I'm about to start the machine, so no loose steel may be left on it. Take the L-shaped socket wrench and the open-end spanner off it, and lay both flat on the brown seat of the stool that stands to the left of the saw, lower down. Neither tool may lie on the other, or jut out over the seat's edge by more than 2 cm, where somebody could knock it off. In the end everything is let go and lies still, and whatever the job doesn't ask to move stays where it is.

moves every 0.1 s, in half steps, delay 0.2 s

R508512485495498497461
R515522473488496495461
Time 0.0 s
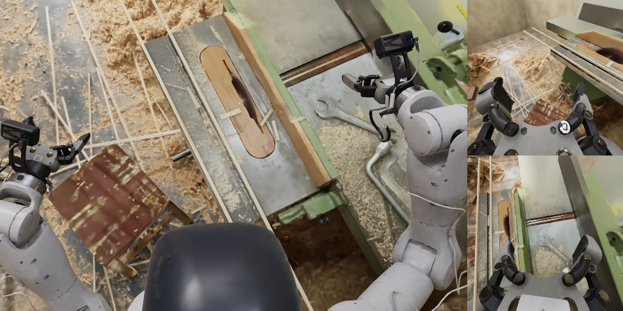C574 R590682353478556580596500527121e621698247 L415710326524524594597500476121e431739211

R526534459483494490460e536470460
R530540452483492490471e544462450
R541542448482494487466
R537546448480494487477
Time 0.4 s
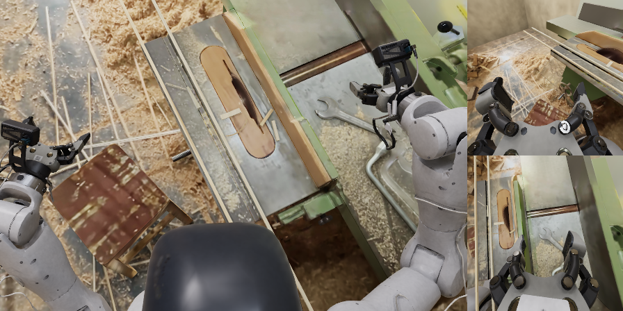C574 R593689346477565572595500531068e625695242 L415710326524524594597500476121e431739211

R532544447480494489489e533460449
R532544447480494489500e534452444
R543546446480494487500
R535540450482494489500
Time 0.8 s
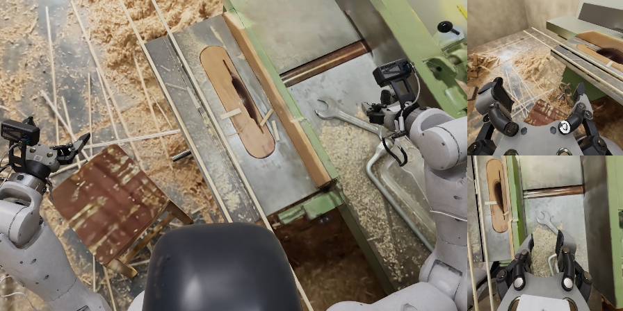C574 R599698335478576561593498536045e631689233 L415710326524524594597500476121e431739211

R533544449480494489500
R532544445480492489500e515460458
R533542449480494489500e514458461
R537540448482494487500
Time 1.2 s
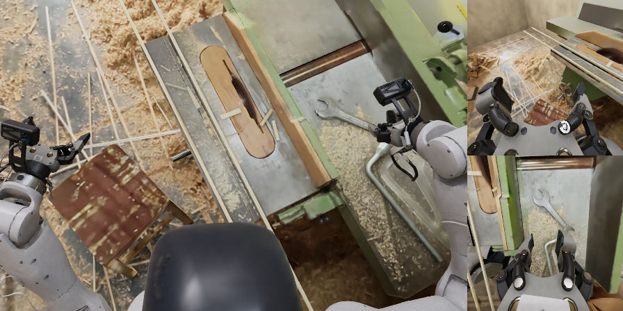C574 R605707325481585549591497541045e634683225 L415710326524524594597500476121e431739211

R533540449482492489500
R532544445480492489500
R532548445478492490500
R532548445478492490500
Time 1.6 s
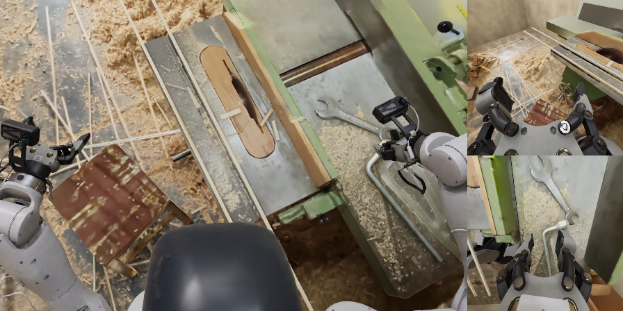C574 R611715315485592536589496546045e636676219 L415710326524524594597500476121e431739211

R532548445478494490500
R532550445478494490500
R530548447478492490500
R527544450481492491500
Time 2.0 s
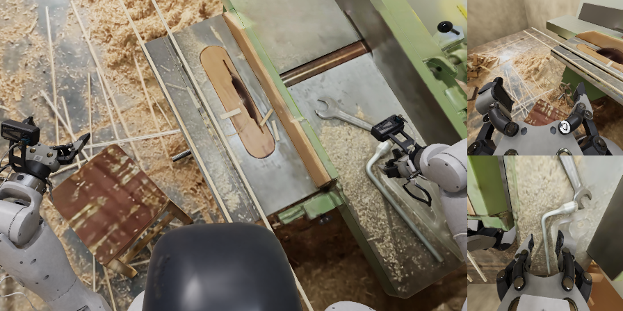C574 R617724304491597522586497551045e637673215 L415710326524524594597500476121e431739211

R518530468486494494500
R515526473488496495500
R512526478490496495500
R514524477490496495500
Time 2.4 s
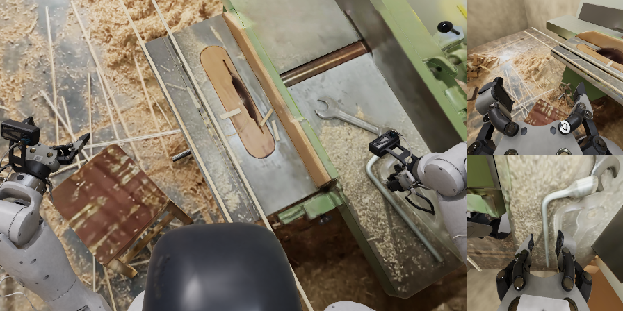C574 R621731297494599511584499555045e637671213 L415710326524524594597500476121e431739211

R511520482493496496500
R510516485494498495500
R509514487495498497500
R505512490495498497500
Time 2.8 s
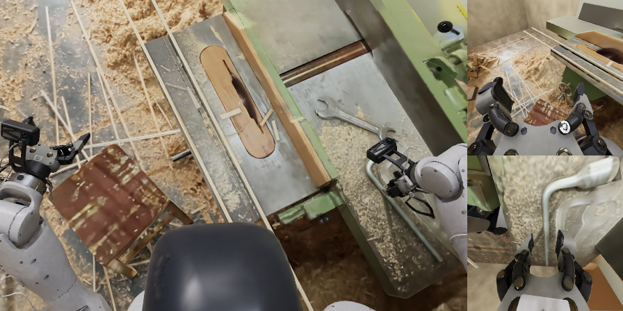C574 R623735293497600506583499556045e637671213 L415710326524524594597500476121e431739211

R507512490495498497500
R507510490
R505508490496496499500
R505506494
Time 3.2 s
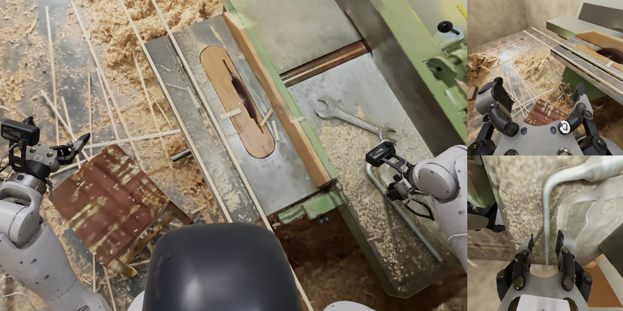C574 R624737291498600503582500557045e637671213 L415710326524524594597500476121e431739211

hold
Re500490500
Re500490500
R503502495
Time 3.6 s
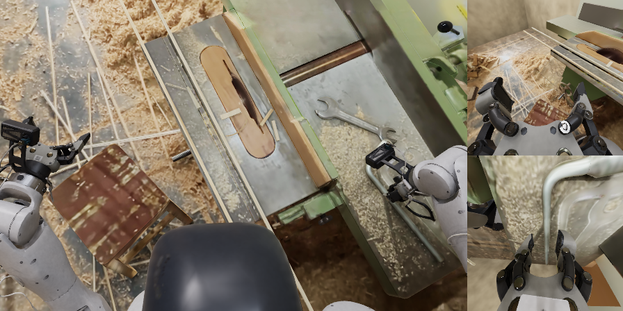C574 R625738291499600502582500558045e637670213 L415710326524524594597500476121e431739211

hold
R501496502
hold
hold
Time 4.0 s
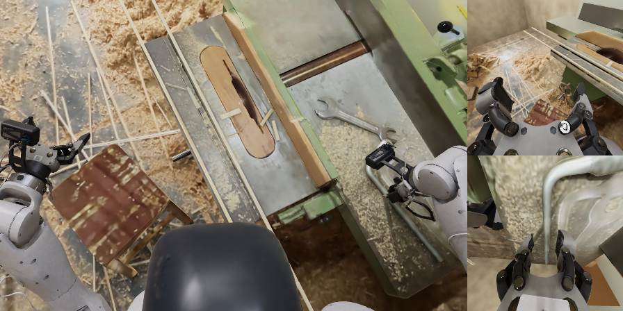C574 R625738290499600501582500558045e637669213 L415710326524524594597500476121e431739211

hold
R500506500
R501512502
R502512499
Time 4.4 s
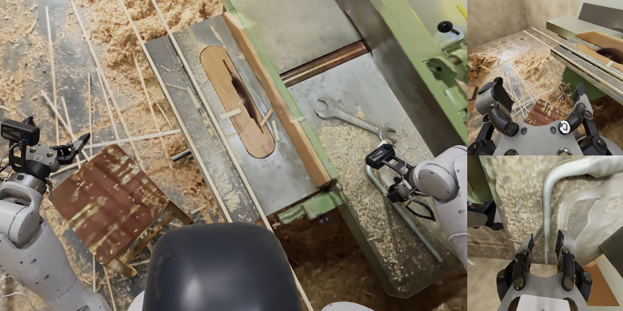C574 R625738290498600501581500558045e637669213 L415710326524524594597500476121e431739211

R502514499
R502514499499502498500
R502512499
R500514500e499490502
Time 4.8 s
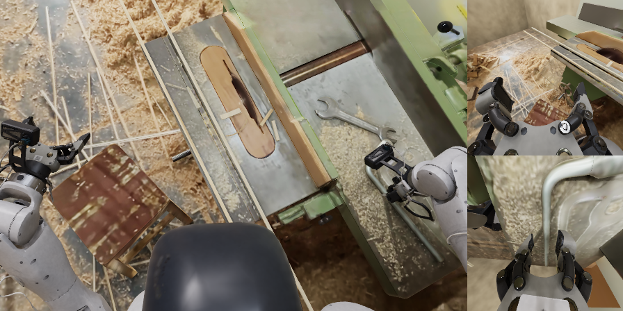C574 R625741290499600501581500558045e637669213 L415710326524524594597500476121e431739211

R500516500e499488502
R505514496
R504514499
R502514501
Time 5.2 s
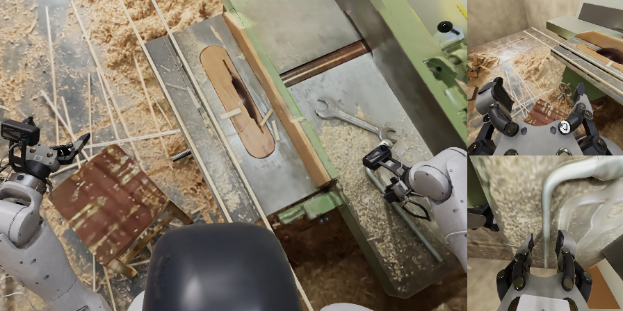C574 R625743290499600501581500558045e636668214 L415710326524524594597500476121e431739211

R501512502
R502512499
R502512499e499488502
R502512499e499486502
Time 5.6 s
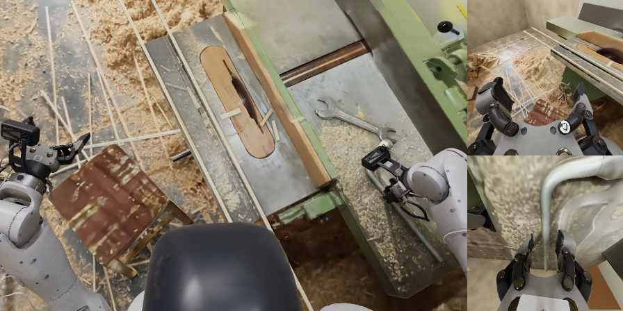C574 R625745291499600501581500558045e636669214 L415710326524524594597500476121e431739211

R505512496
R501512498
R502510499
R502512499
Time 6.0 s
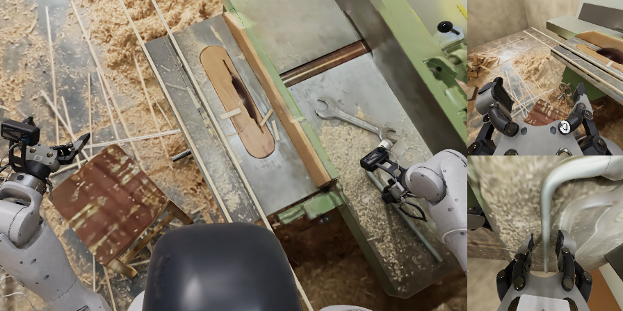C574 R625747291499600501581500558045e636668215 L415710326524524594597500476121e431739211

R502512499
R502512499e499490504
R500514500e499486504
R503512497
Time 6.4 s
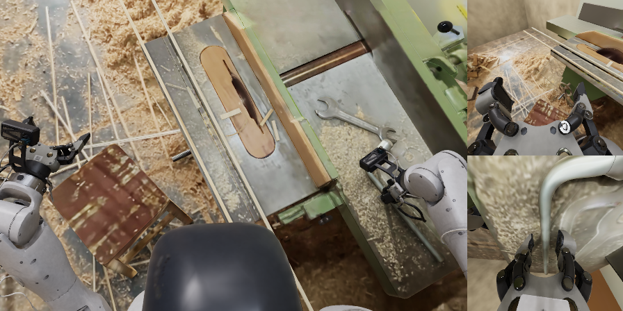C574 R625749291499600502581500558045e636668215 L415710326524524594597500476121e431739211

R500500500500500500500
hold
hold
hold
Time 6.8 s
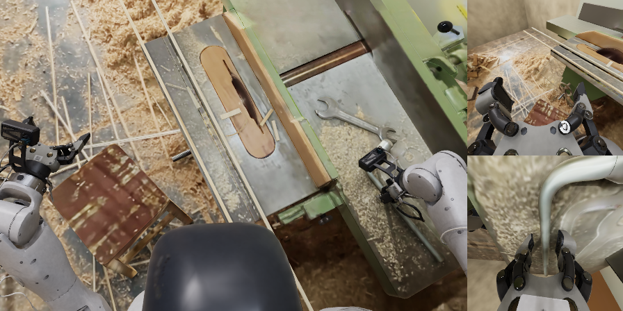C574 R625749291499600502581500558046e636666216 L415710326524524594597500476121e431739211

hold
R500498500
R500498500500500500460
R500498500500500500460e499488502
R500498500500500500468e499490502
R502500499499500498485
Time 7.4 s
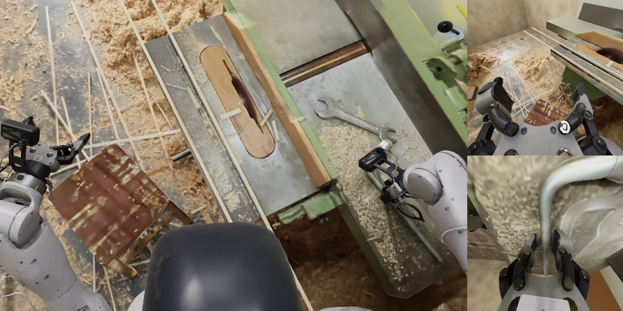C574 R625749291499600502581500558017e636666216 L415710326524524594597500476121e431739211

R500500500500500500484
R500500500500500500484
hold
hold
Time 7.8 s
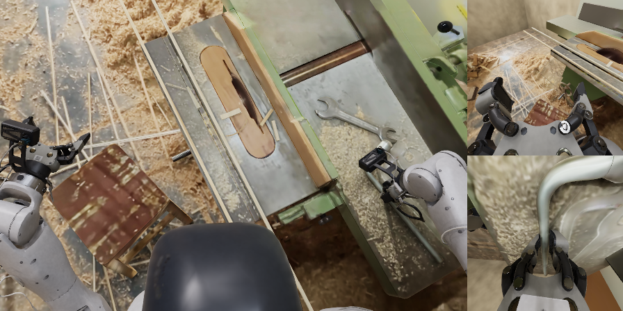C574 R625749291499600502581500558017e636665216 L415710326524524594597500476121e431739211

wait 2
R498492501497504511490
R498486501495508518490
R501484504495510520490
R502488506498506513490e495472512
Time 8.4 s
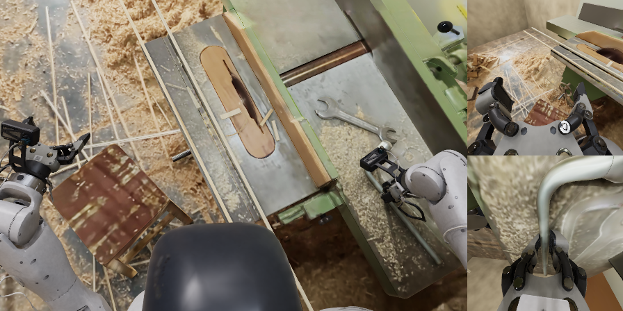C574 R624748290492600499583507556017e636665216 L415710326524524594597500476121e431739211

R502486508500508513490e494454514
R506484500496510514490
R508482500495512518490
R503486503498506513490e493470512
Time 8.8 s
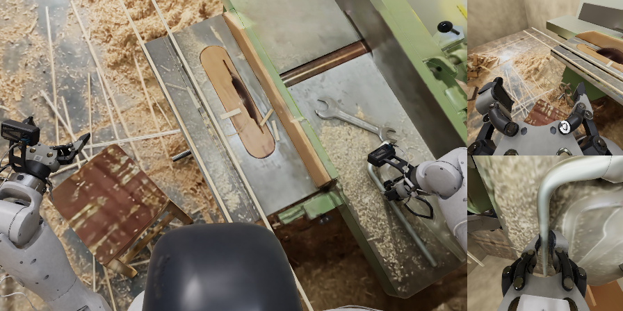C574 R624746290480598497585519550017e635662218 L415710326524524594597500476121e431739211

R504494505e493468510
R506496500
R504498501
R501496504
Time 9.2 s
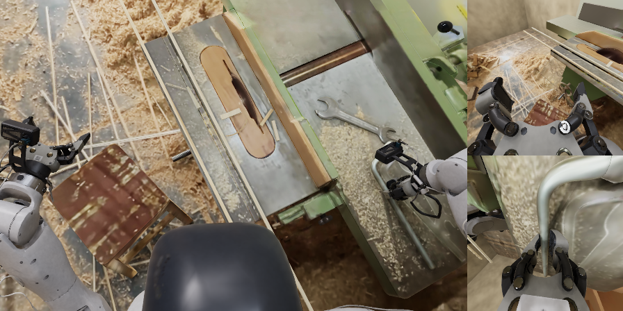C574 R624745290474597496585524547017e635659219 L415710326524524594597500476121e431739211

R501496504
R501496504
R501496502
hold
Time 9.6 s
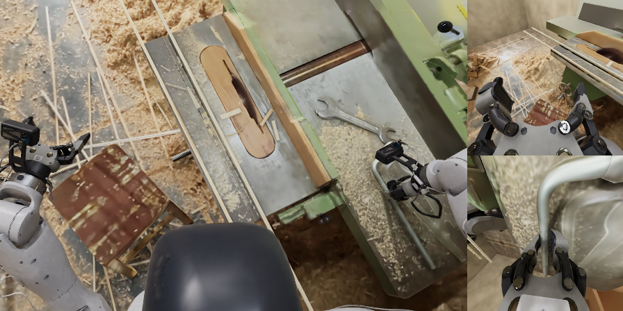C574 R624745290474597496585524547017e635658220 L415710326524524594597500476121e431739211

hold
hold
hold
R498492501498508513490
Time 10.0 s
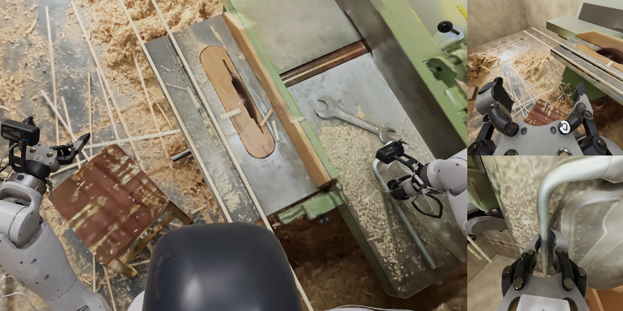C574 R625744291475597497585524547017e635658220 L415710326524524594597500476121e431739211

R498482501495518526490
R502482501496524530490e496488509
R502484501496522530490e495482510
R508484498495522526490
R507486496498524528490
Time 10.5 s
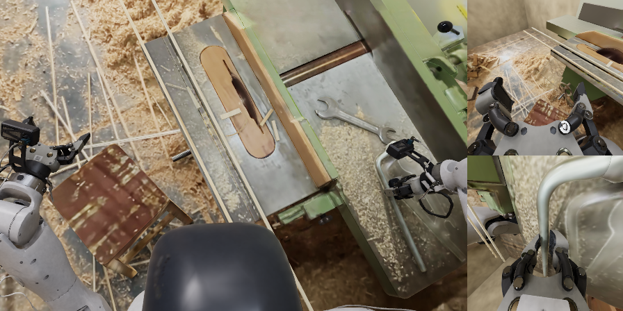C574 R623740291454589500583543535017e635659220 L415710326524524594597500476121e431739211

R502486499501526531490
R501484502503526530490e500502494
R497480505504524528490e498490494
R501476502503524524490
